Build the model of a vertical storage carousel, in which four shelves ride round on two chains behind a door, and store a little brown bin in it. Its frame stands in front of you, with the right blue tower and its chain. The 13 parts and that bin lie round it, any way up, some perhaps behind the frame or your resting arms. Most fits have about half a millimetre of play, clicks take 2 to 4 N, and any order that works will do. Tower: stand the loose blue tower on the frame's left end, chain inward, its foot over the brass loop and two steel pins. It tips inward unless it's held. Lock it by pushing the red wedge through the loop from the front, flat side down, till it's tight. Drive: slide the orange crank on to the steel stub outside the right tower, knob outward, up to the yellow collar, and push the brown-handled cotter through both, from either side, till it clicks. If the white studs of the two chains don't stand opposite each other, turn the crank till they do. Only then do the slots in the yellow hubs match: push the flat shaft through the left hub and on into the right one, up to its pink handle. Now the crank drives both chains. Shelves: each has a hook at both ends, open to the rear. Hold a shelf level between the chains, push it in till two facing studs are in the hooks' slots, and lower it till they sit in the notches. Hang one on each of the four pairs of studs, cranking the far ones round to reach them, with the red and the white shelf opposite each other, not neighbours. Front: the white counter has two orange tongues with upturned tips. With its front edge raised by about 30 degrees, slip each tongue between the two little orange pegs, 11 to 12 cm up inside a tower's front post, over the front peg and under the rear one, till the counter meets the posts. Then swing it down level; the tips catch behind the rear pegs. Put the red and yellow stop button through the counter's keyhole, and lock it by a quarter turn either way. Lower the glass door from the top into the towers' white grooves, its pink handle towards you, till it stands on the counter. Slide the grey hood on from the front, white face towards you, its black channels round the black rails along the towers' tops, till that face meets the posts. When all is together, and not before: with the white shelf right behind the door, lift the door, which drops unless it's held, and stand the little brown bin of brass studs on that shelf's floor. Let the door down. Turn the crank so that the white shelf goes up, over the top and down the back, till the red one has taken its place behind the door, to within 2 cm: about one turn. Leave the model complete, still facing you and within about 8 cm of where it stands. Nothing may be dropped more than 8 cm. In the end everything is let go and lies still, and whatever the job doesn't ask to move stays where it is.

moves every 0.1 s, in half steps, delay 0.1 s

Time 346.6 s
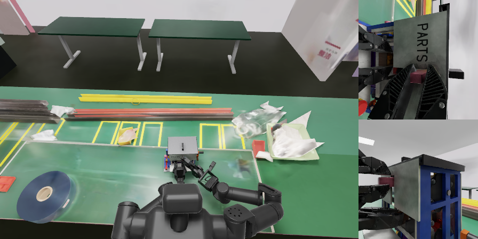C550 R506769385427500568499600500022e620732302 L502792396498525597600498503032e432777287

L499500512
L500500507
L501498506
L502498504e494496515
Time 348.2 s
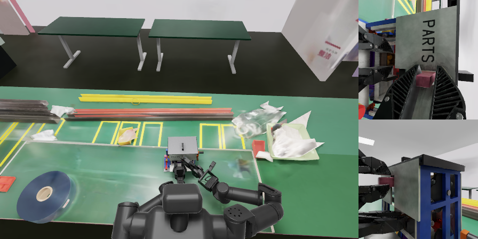C550 R506769385427500568499600500022e620732302 L502795399497524597600497504032e431776291

hold
hold
L500500500
hold
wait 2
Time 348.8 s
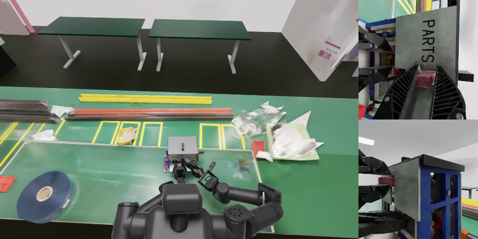C550 R506769385427500568499600500022e620732302 L502795399497524597600498504032e431776292

L500500500500500500514
L500500500500500500509
L500500500500500500507
hold
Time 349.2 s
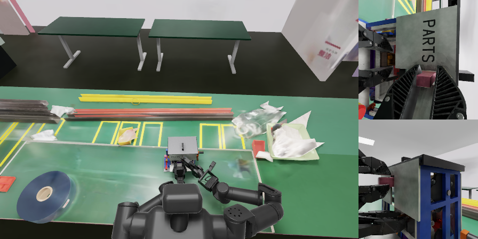C550 R506769385427500568499600500022e620732302 L502796399497524597600498504039e431776292

hold
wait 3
L501492471
L501486442
L506492453
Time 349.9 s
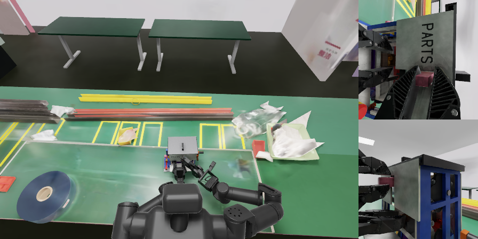C550 R506769385427500568499600500022e620732302 L502794394496524597600498504039e430776290

L505496452
L501492440
L507498451
L507498451
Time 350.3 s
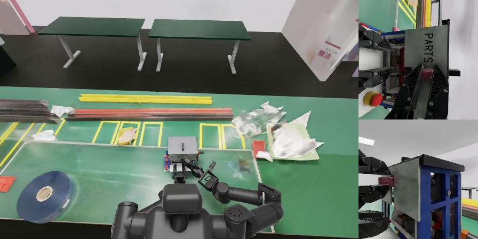C550 R506769385427500568499600500022e620732302 L502793384497524597600498504040e427776284

L501492440
L505498452e498502457
L506500450e502502452
L502498438
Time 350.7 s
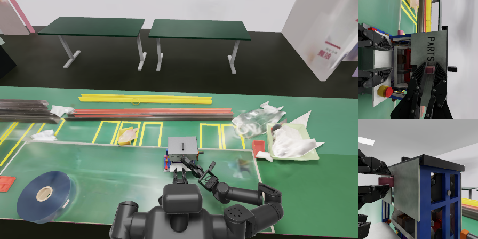C550 R506769385427500568499600500022e620732302 L502791375496523597600498504040e426776278

L505502452
R500520500 L505502452
R500520500e497508500 L500498468e497498476
R502536501 L506504450e498496462
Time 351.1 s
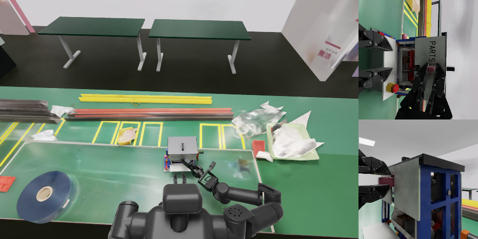C550 R506770385427499568499600500022e619732302 L503792365497524597600498504040e425776272

R502528501 L500500468
R502542501 L503504482
R500548500
R502560501
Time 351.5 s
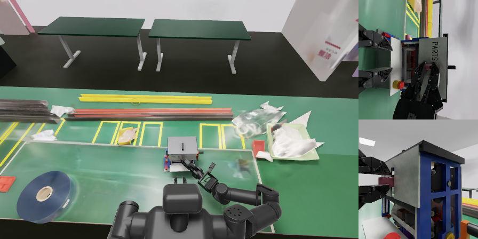C550 R506775385427498568498600501022e618735302 L503792361497524597600498504040e425775269

R502560501
R502550501
R502540501
R501526498
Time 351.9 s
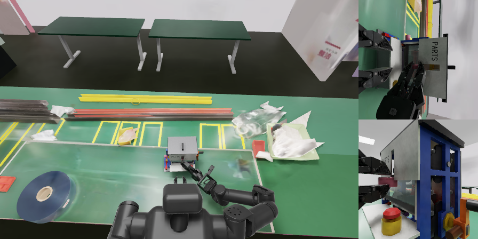C550 R506785385427499568498600500022e615738303 L503792361497524597600498504040e425775269

R503520500
R500512500
R500510500
R500508500498500499520
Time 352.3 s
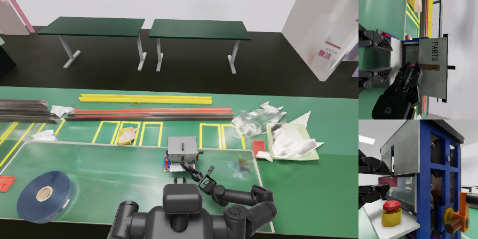C550 R506787385427499568499600500022e615739304 L503792361497524597600498504040e425775269

R500506500498500499520
R501506498498500499517
R501506498498500499507
R500506500
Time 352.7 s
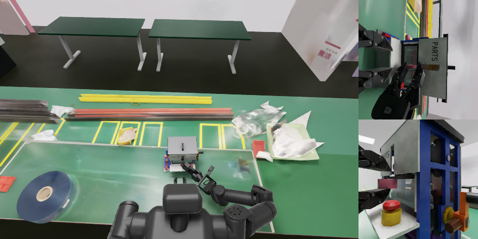C550 R506787385427499568499600500040e615739304 L503792361497524597600498504040e425775269

R500504500
hold
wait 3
R522500479
R544500458
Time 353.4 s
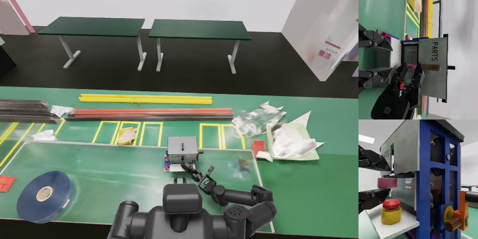C550 R507787384427499568499600500040e616738302 L503792361497524597600498504040e425775269

R557504447
R551504448
R531502466
R513482485
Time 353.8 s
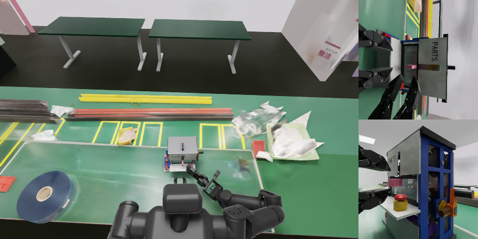C550 R517788376427500569500600499040e621733296 L503792361497524597600498504040e425775269

R501464496
R500458500
R499472502
R502478501
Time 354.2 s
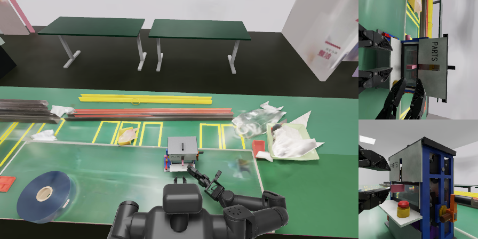C550 R517782375427500568499600499040e623731294 L503792361497524597600498504040e425775269

R502480501
R502478501
R502480501
R502482501
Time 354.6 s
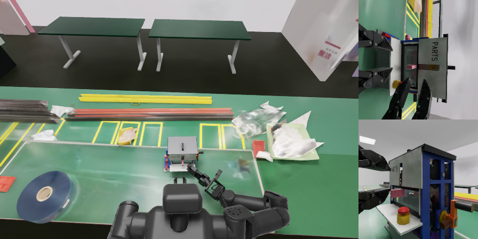C550 R516779374427500568499600499040e624729293 L503792361497524597600498504040e425775269

R502484501
R502484501
R503484502
R502490504
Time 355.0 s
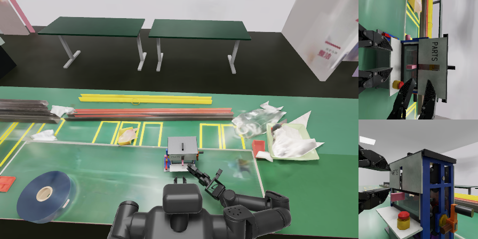C550 R517776375427500568499600499040e625728293 L503792361497524597600498504040e425775269

R500494503
hold
hold
R513496502511492491500
R525494506524486480500
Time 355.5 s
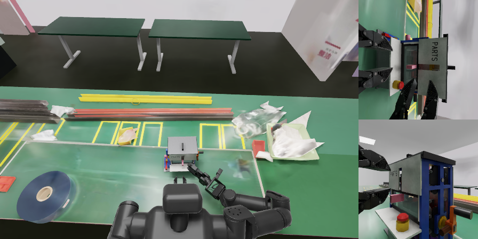C550 R517775374425500566501600502040e626726292 L503792361497524597600498504040e425775269

R540498513527486475500
R536500508526484477500
R536500511526482474500
R536500511526484474500
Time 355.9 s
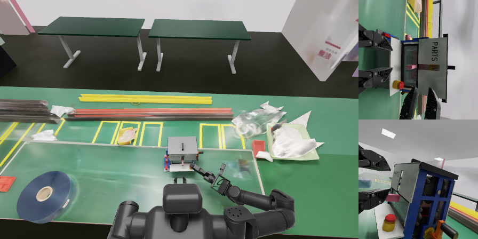C550 R523775375417502556517596522040e627722291 L503792361497524597600498504040e425775269

R535498513526484474500
R532500510524482476500
R533498516524482476500
R533500516524484473500
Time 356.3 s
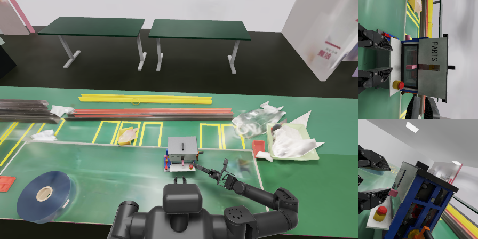C550 R528775376412507547528588539040e628718291 L503792361497524597600498504040e425775269

R529500518524484473500
R528500520524482476500
R524500524524480476500
R519502525523482474500
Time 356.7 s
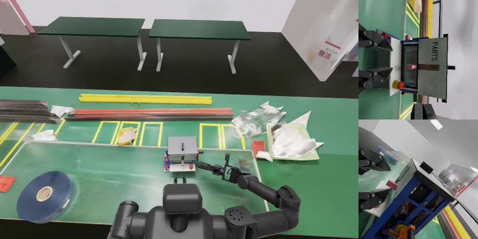C550 R534777380408519535538571559040e628716293 L503792361497524597600498504040e425775269

R518500527523482474500
R518500527523480474500
R517500531523480474500
R514502532523480474500
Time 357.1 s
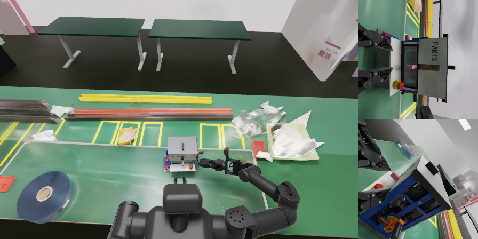C550 R538778384409530527540555573040e627715296 L503792361497524597600498504040e425775269

R513502534521480473500
R515502535520480472500
R516502536520480472500e487506530
R515502538518480474500e484508530
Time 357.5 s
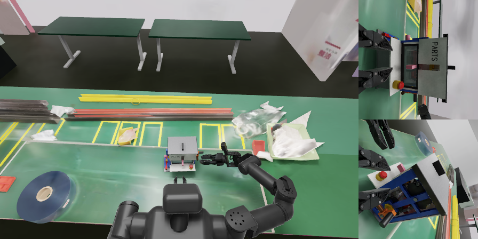C550 R541779391414547518536533587040e624715303 L503792361497524597600498504040e425775269

R515504538517478475500
R516508536517478473500
R516504540517480473500
R517506539515478472500
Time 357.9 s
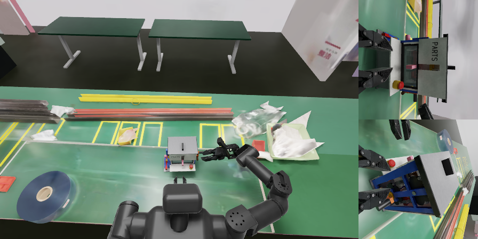C550 R544781397420559512528518594040e621715310 L503792361497524597600498504040e425775269

R517508539513478470500
R515506538511480474500
R509502526507486483500
R508502520505488486500
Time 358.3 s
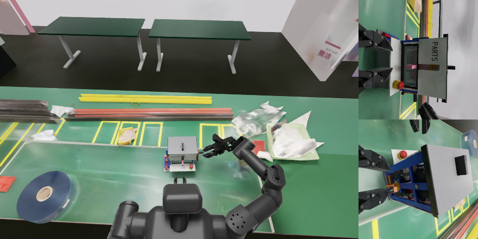C550 R548782404432573507515504599040e616713318 L503792361497524597600498504040e425775269

R510504517504488483500
R507502517504490483500
R506502516504490488500
R505502511502494494500
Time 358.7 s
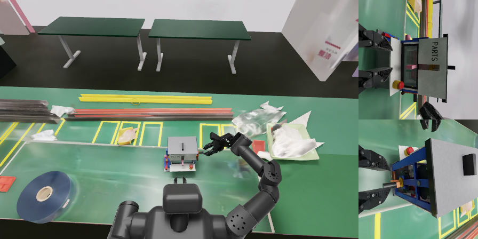C550 R549783408440580504507500600040e612712322 L503792361497524597600498504040e425775269

R504504508500492490500
R507504507500488486500
R504500512502486484500
R506500512500488486500
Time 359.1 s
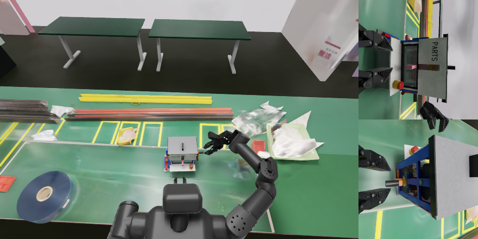C550 R551784409447585500500500600040e609711326 L503792361497524597600498504040e425775269

R503500507500494493500
hold
hold
hold
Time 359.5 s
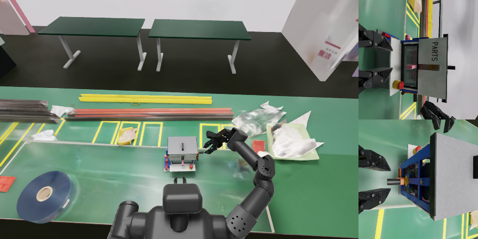C550 R551784410450586499497500600040e607710328 L503792361497524597600498504040e425775269

hold
R494518501
R487536501
R478548497
R476550496
R476548496
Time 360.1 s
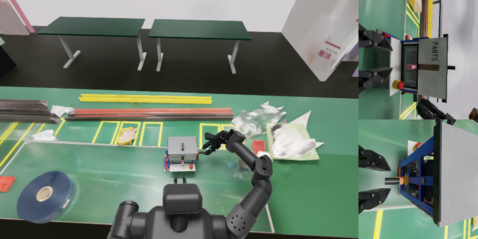C550 R548791411450586499497499600040e605713329 L503792361497524597600498504040e425775269

R476548496
R483530496498500499469
R492512497498500499469
R498502499500500500477
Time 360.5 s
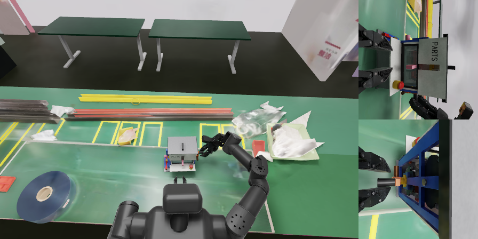C550 R545797410450587499498500600026e603716330 L503792361497524597600498504040e425775269

R497500500500500500492
R497500500500500500493
R498500499500500500493
R498500499500500500493
R498500503
R497500508
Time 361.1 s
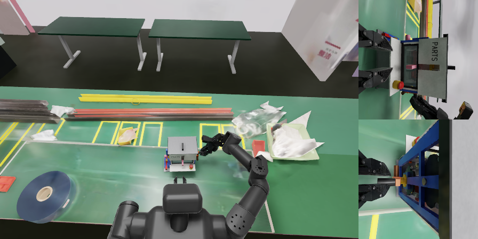C550 R545797410450587499498500600018e602716331 L503792361497524597600498504040e425775269

R499504519
R498508528
R497518535
R497526535
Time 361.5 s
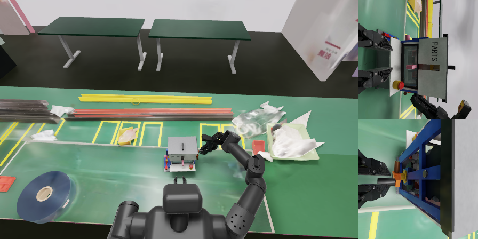C550 R545799415450587499497500600018e597718334 L503792361497524597600498504040e425775269

R498536530
R497542525
R498546513
R498548506
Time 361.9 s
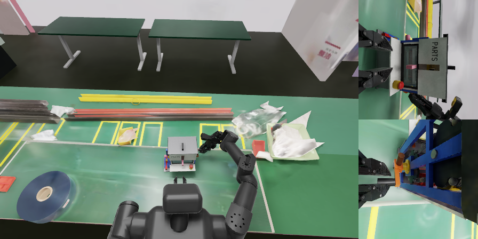C550 R545805420450587499497500600018e589722337 L503792361497524597600498504040e425775269

R499548494
R500548486
R500544476
R500542466
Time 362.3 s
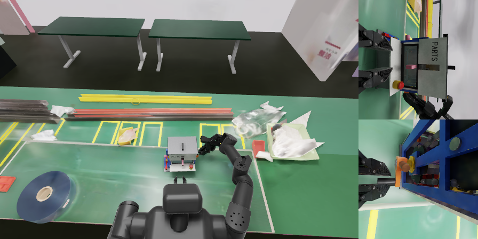C550 R545814419450587500498499600018e587727337 L503792361497524597600498504040e425775269

R501532457
R501526450e549516468
R499514446e553510464
R498504447
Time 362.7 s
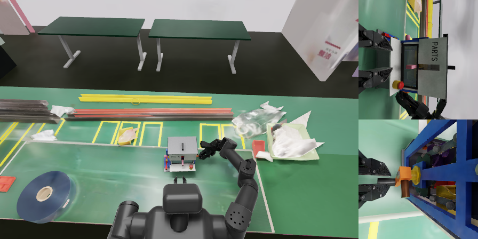C550 R545819412451587500498499600018e594728333 L503792361497524597600498504040e425775269

R500490451
R499480453
R499470460
R499464467
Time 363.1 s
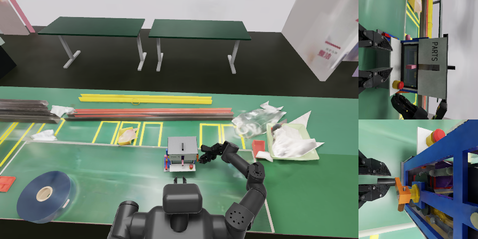C550 R545816402451587499498500600018e604726326 L503792361497524597600498504040e425775269

R501458478
R500452486
R500450497
R498450506
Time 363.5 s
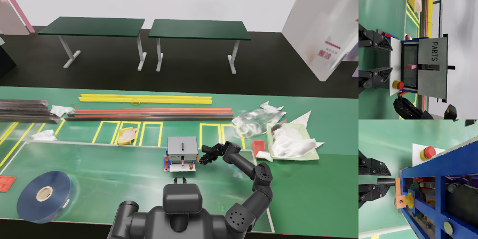C550 R545809398451587499498500600018e609722323 L503792361497524597600498504040e425775269

R499452519
R498452528e491496509
R498460538e484502516
R496470544
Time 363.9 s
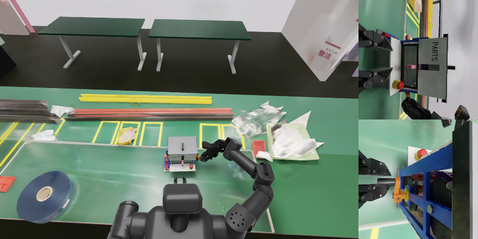C550 R545800402450587498497501600018e608720325 L503792361497524597600498504040e425775269

R498482538
R499490529
R498496516
R498498516
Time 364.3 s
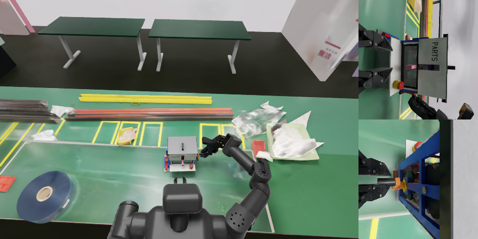C550 R545797407450587498498500600018e605720327 L503792361497524597600498504040e425775269

R498498513
R499500512
R499500512
R499500509
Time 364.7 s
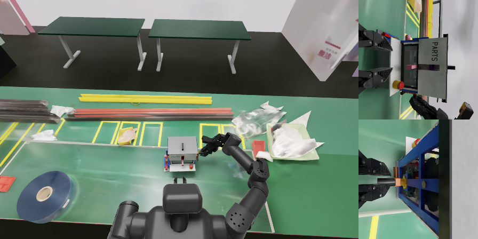C550 R545797410450587499498500600018e604720329 L503792361497524597600498504040e425775269

hold
hold
hold
hold
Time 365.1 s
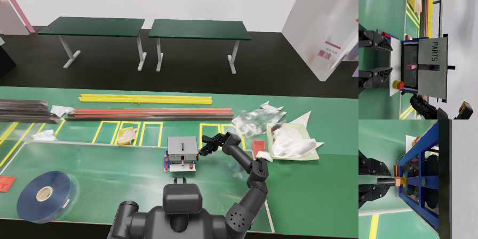C550 R545797410450587499498500600018e603720329 L503792361497524597600498504040e425775269

hold
R500500500500500500524
R503500500500500500524
R503502500500500500520
R503502500500500500508
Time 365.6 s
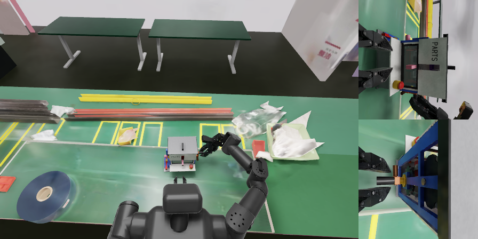C550 R544797410450587499497500600036e603720329 L503792361497524597600498504040e425775269

R517480500
R529458501
R537442504
R534440504
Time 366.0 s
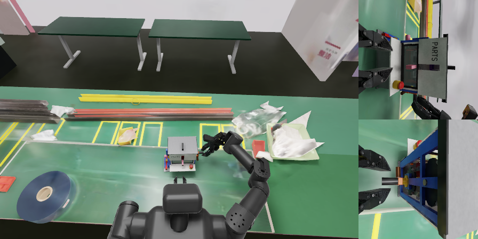C550 R548792410450587498497500600041e604718329 L503792361497524597600498504040e425775269

R520464502
R509486501
hold
hold
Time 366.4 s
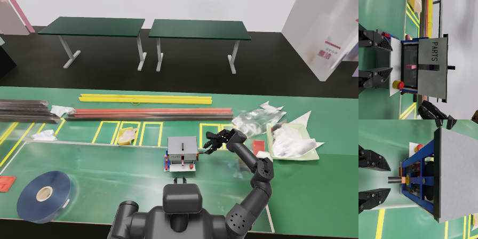C550 R551786411450587499497500600041e606715327 L503792361497524597600498504040e425775269

hold
hold
hold
hold
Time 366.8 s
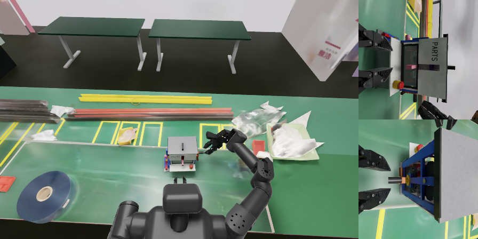C550 R551786411450587499497500600041e607715327 L503792361497524597600498504040e425775269

hold
hold
hold
hold
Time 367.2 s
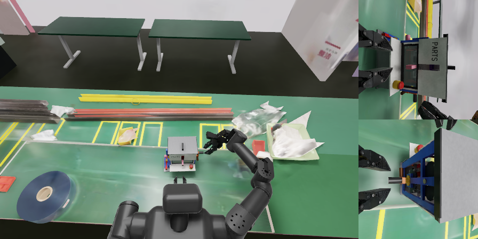C550 R551786411450587499497500600041e607715327 L503792361497524597600498504040e425775269

hold
hold
hold
hold
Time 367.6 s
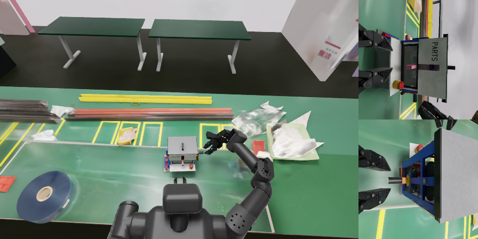C550 R551786411450587499498500600041e607715327 L503792361497524597600498504040e425775269

done
